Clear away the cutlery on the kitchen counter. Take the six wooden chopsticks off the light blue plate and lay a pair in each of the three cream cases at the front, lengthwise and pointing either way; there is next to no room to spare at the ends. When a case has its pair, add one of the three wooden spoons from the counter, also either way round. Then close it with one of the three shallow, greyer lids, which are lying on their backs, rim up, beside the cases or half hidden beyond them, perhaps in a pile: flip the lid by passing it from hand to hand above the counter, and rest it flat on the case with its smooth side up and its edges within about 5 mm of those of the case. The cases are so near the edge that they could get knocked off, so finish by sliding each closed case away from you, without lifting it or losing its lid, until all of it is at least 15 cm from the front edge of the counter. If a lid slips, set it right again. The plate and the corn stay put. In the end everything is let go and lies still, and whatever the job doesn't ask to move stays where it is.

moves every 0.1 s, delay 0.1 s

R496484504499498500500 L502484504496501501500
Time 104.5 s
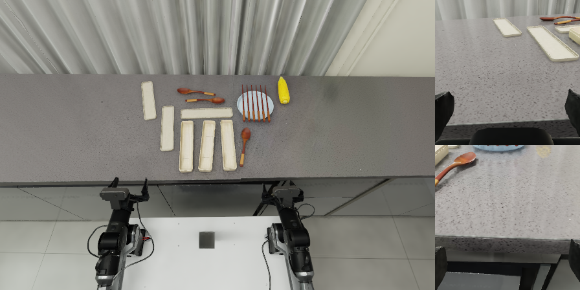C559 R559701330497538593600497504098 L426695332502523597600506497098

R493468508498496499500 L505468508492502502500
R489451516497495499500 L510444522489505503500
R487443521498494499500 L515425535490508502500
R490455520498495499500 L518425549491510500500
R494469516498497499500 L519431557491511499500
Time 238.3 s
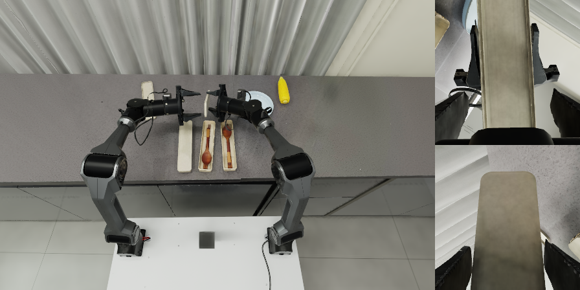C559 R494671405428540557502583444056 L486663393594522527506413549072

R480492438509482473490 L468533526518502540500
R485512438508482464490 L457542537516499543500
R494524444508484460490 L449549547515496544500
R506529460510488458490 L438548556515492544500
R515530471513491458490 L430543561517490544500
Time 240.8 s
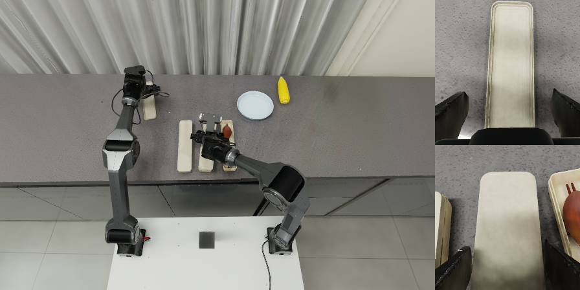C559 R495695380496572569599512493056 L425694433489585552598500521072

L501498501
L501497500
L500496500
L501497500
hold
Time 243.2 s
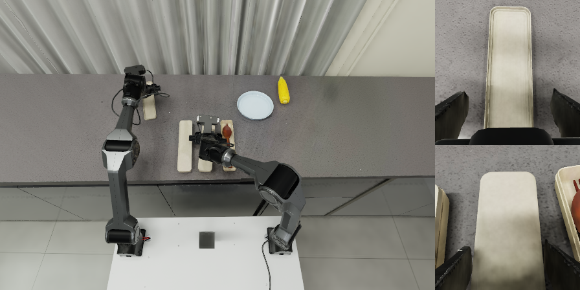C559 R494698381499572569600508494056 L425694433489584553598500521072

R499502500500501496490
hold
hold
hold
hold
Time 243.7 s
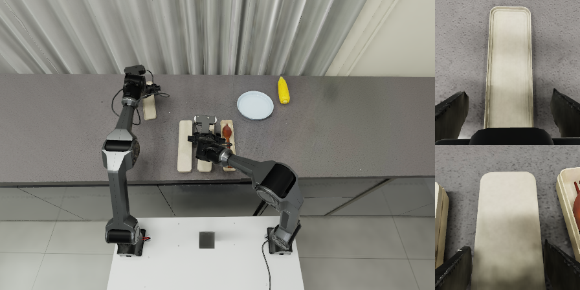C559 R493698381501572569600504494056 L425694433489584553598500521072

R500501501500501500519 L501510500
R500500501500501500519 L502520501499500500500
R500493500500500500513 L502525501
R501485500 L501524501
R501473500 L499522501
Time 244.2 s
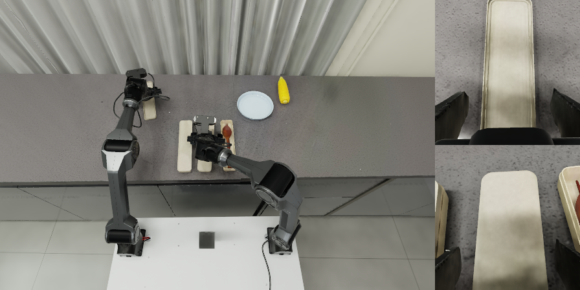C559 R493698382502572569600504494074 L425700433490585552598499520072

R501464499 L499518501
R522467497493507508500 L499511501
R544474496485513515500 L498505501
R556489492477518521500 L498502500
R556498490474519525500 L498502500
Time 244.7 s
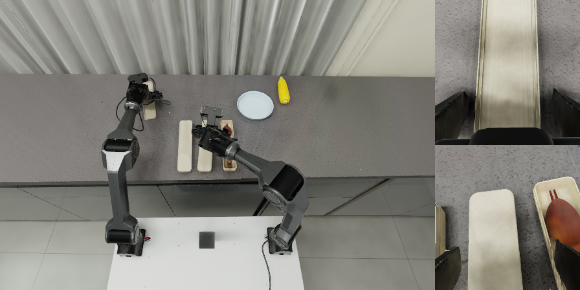C559 R501689381502579562598510483074 L425704433490585552598499520072

R542500487474517530500 L498502499500499501488
R531500486476515534500 L498502499500499501488
R520494489480512538500 L499502499500499501487
R513487494484512541500 L500501499499500501492
R508476503490511544500 L501501499499500500488
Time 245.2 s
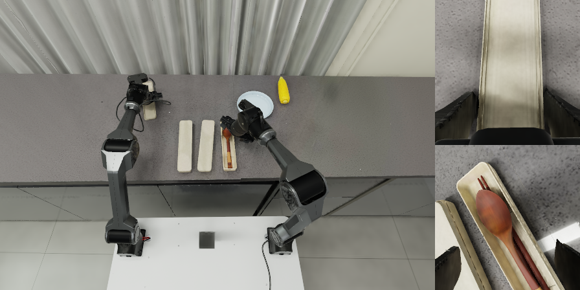C559 R521687377477592532578537449074 L424704433489584553598499521056

R506468510495512547500 L501501499499500500489
R508458519501513548500 L501489499499501500490
R512451526506514548500 L501478499499501501490
R521447533511516547500 L501471499
R529445537514518546500 L502469499
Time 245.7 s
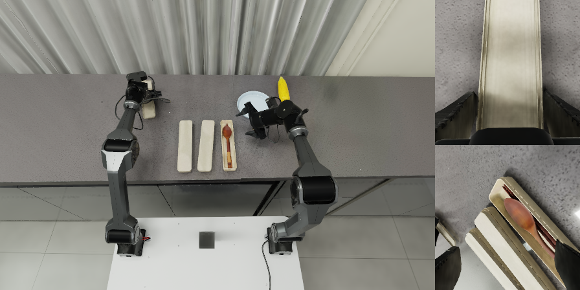C559 R530675384439569539537568437074 L424699433488584553598500522056

R528459535512516538500 L502481499
R525473532508513531500 L503494499
R512484522505508522500 L503502500
R504487514503505516500 L503504501
R497486507503502513500 L503503501
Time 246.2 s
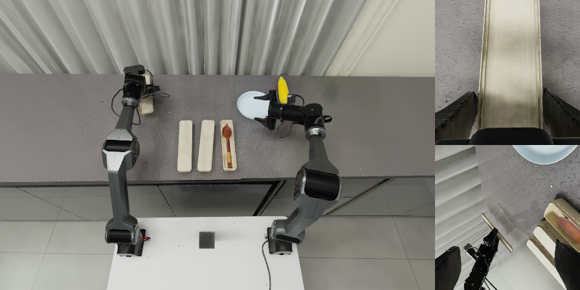C559 R540669394431548554508579440074 L424694433487584552598501521056

R496485506503502512500 L503501501
R496485506503502512500 L503501501
R496485506503502512500 L502500501
R496486505503502511500
R496488504502501509500
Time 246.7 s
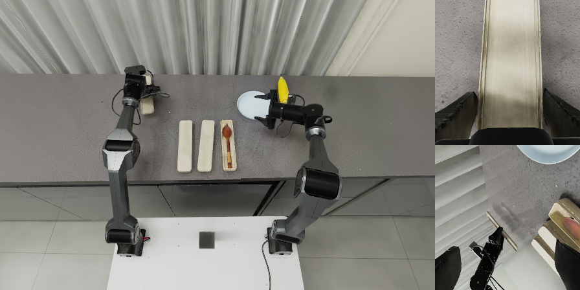C559 R540668394430544555504580441074 L424694433488584552598501520056

R497489503502501507500
R497492502501501505500
R498494501501501503500
R499496500
R499498500
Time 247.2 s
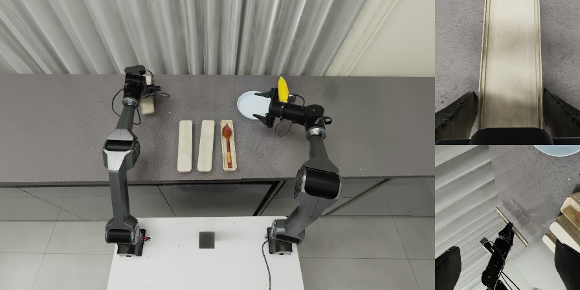C559 R539665395428539557498581442074 L424694433488584552598501520056

hold
hold
L509488496502500495490
L517476492504501491490
L538467484505502482490
L554459477505503474490
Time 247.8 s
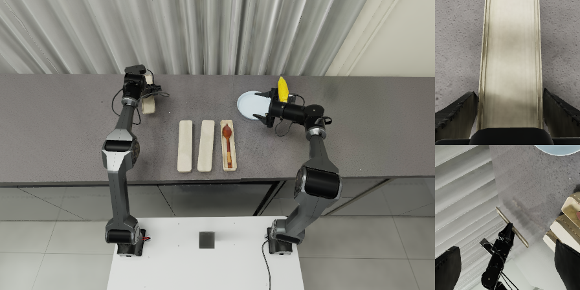C559 R539665395428539557498581442074 L429690431495585553598493520056

R486501506 L567460471504504468490
R472503512 L572464468502504465490
R451506519 L571467465499503463490
R438509524 L570469464497502461490
R432509523500501501500 L568469461494501459490
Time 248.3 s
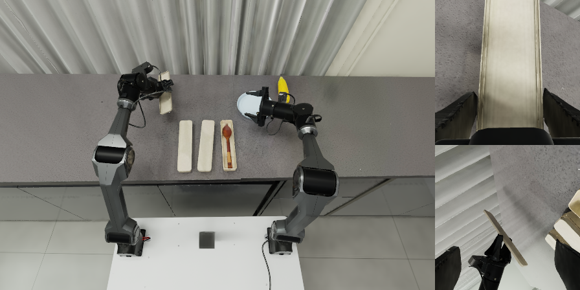C559 R525668399427540556499581441074 L455675418533578554586452516056

R431507520 L568468459492500458490
R444504513 L565467458489499456490
R458501510 L562467457487498455490
R479498507502502499500 L555471460483496455490
R492495506503502499500 L549475463480495455490
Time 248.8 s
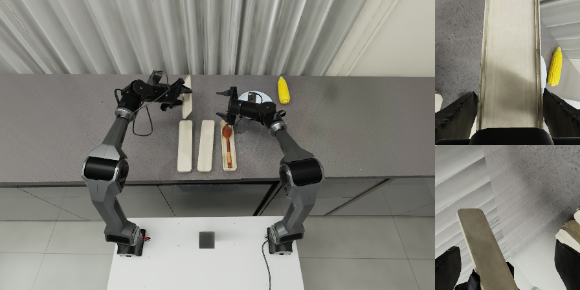C559 R503672402426540554499580439074 L477664403565559548555420524056

R500494505503502499500 L541485471477493457490
R502493504503501499500 L535493477474492459490
R502494503503501498500 L525507489475493468490
R501494503503500498500 L519517497477495476490
R501495503503500498500 L512514500484498484490
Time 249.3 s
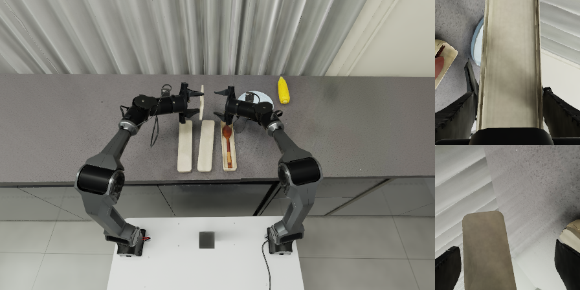C559 R502671403427539556497580440074 L490660393582536545510414550056

R501497501 L509511500489500489490
L508508499492501492490
L508507498493501493490
L508507497493502493490
L508507497493502493490
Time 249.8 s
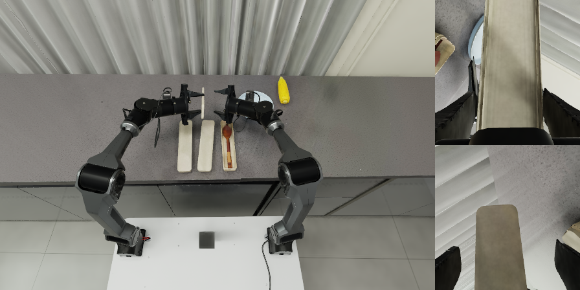C559 R502671404427539556498581441074 L490662394582534546505416554056

L506505498494502494490
L505502497496502496490
L504500497498502498490
L502499497
L501499498
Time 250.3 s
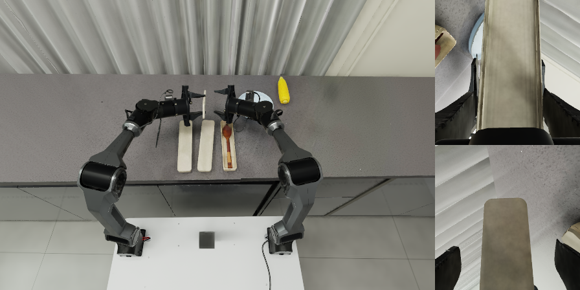C559 R502671404427539556498581441074 L492663394584532544502418558056

hold
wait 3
R489499501500499501500
R479499501501497501500
R472498502500498501492
R468500502500499501492
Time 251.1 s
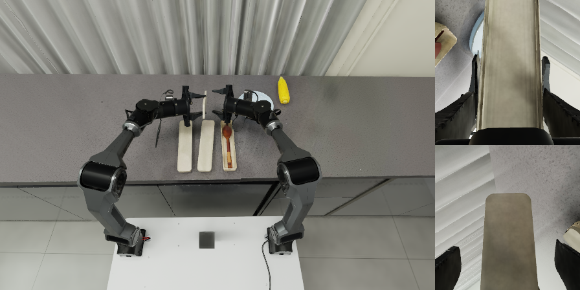C559 R499670404426539555499582442072 L492663393584532543502419558056

R479501503499500501490
R490502503499501500494
R499502503499501500490
R501502503499502500492
R501501503499501500488
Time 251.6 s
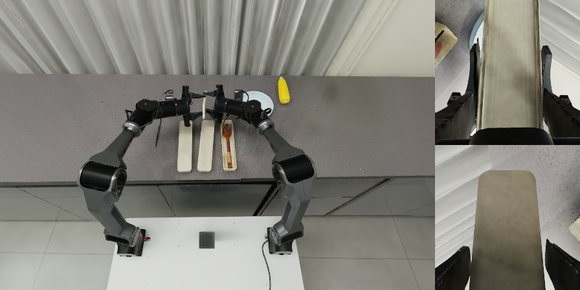C559 R491670403425538554500582442057 L492663393584532543502419558056

R501502502499501500489
R501502502500501500490
R501502502500501500490
R500501502
R500502502
R501501502
R501501502
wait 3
L501500500500500500517
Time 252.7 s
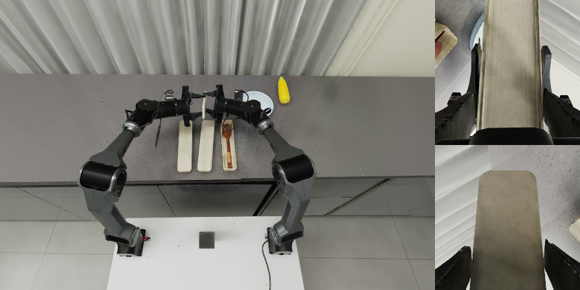C559 R491670403425539554500582442056 L492663393584533543502419558056

L501500500500500500517
L483499500501500500512
R499496497 L465500501
R499490485503496496490 L451503501512500510500
R500486475506494490490 L445506500523500519500
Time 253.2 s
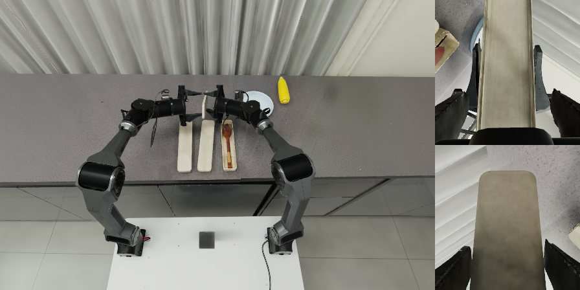C559 R492672405427539556500582442056 L484663394583532544502417556072

R504495463509491478490 L446508497530502527500
R507508455511489468490 L447511495532504531500
R513522456511488462490 L448513493530505534500
R519530461511489459490 L447515493529505535500
R526531470512490459490 L447516491528505537500
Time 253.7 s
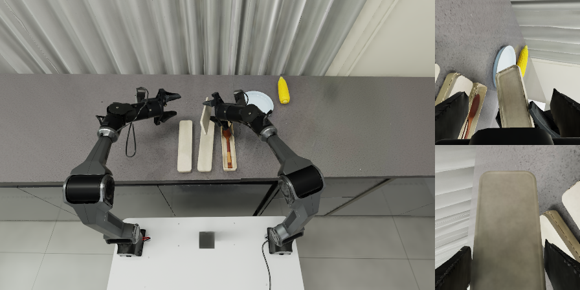C559 R495672389437558552541581458056 L462664392571542556540410516072

R532530477514492459490 L446516490527506538500
R534526485516492459490 L446517489525506539500
R535522491518492459490 L446518488523506540500
R534519497520491459490 L446519486521507541500
R532517501520489460490 L446520485519507542500
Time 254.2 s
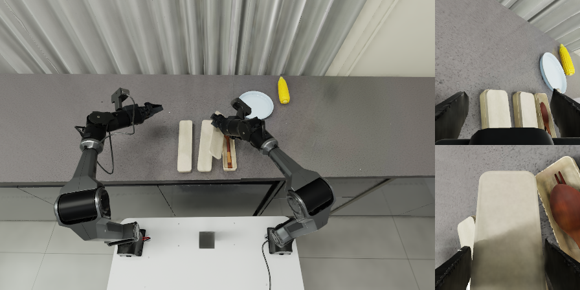C559 R508682379467575557583552479056 L443666386555552566579441480072

R525521506519487461490 L447520484517508542500
R519526510517485462490 L448521483515508542500
R510529511513488472490 L456519486511507536500
R503533511508490481490 L463518489507505529500
R498525509505493490490 L475515495503502517500
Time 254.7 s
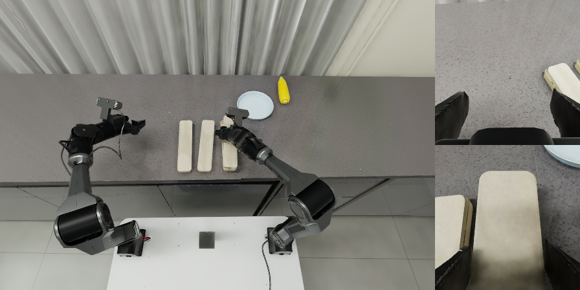C559 R517690380489575565598517497056 L428669378539559571591489460072

R496515507504494494490 L483514500500499509500
R496507506504495495490 L489513503499497504500
R496505505503495496490 L490512504498497502500
R497506504503496496490 L490512504498497501500
R497506504503496496490 L490512504498497501500
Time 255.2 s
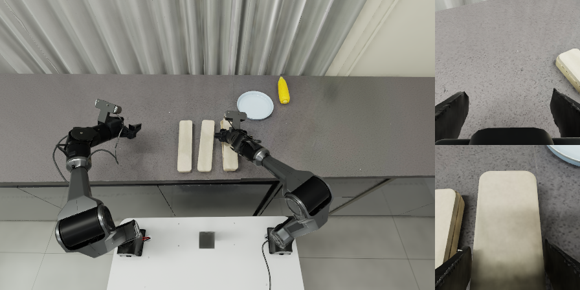C559 R517694381490574566599514499056 L425670377535560572590499457072

R498505504502496496490 L492511504498497501500
R499503503502497497490 L494509503
L497506502
L499504501
hold
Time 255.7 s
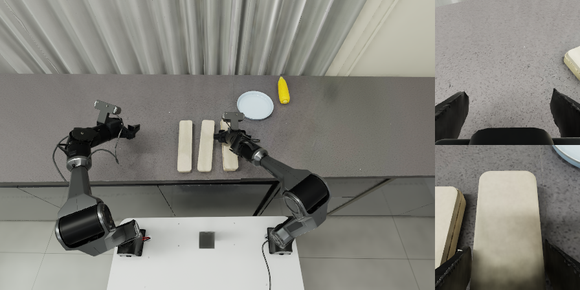C559 R516695382490573568599510503056 L423672378532562572591500459072

hold
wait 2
R501503500499501500490
R501505501
R501508501
R501510501
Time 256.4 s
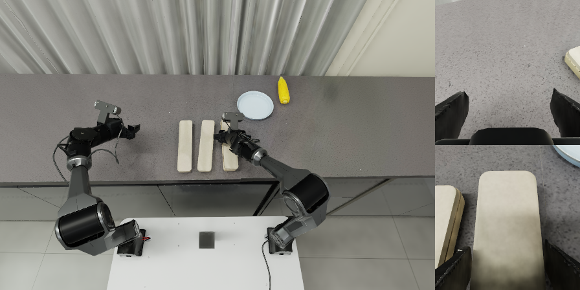C559 R516696382491573567599510503056 L423673378532562572591500459072

R501507501
R501503501
R499501500
R497500500499501499490
R496500500
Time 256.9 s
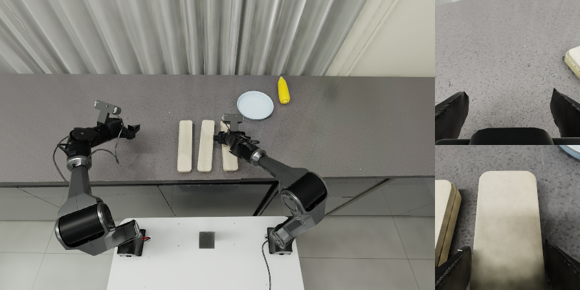C559 R516698382491573567599510503056 L423673378532562572591500459072

R497500500
R498500500500501498490
R499500500500501497490
R500501501499502497490
R500501501499502497490
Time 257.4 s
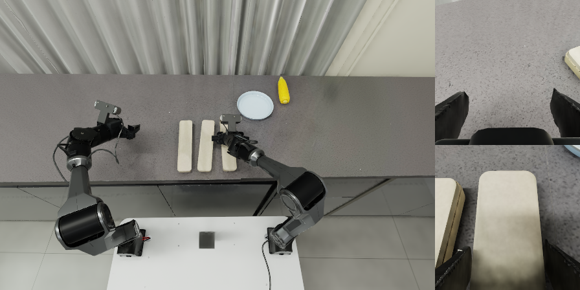C559 R514698382492573567600508503056 L423673378532562572591500459072

R500501501499502495490
R501502500500502494490
R502502500500502495490
R502502500499502496490
R503501500499502498490
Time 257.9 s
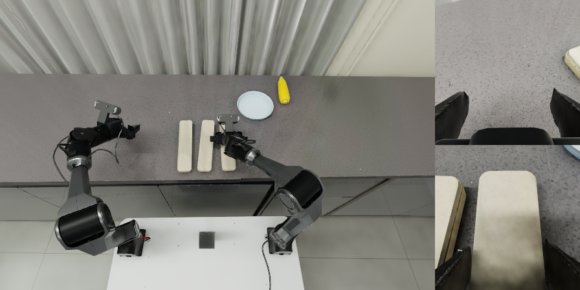C559 R514699382495574568600504503056 L423673378532562572591500459072

R503501500
R503501500
R503501500
R503501500
R503501500
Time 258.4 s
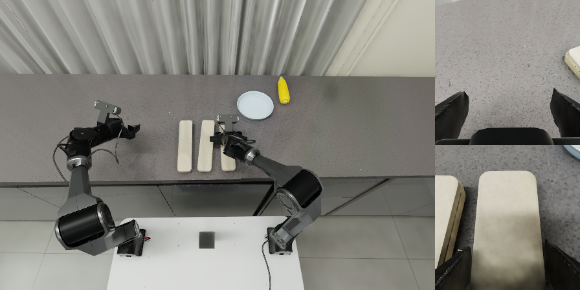C559 R513699382496574568600503503056 L423673378532562572591500459072

R502501500
hold
hold
R501501500500500500515 L514499492497501499500
R501501500500500500515 L528498485495502497500
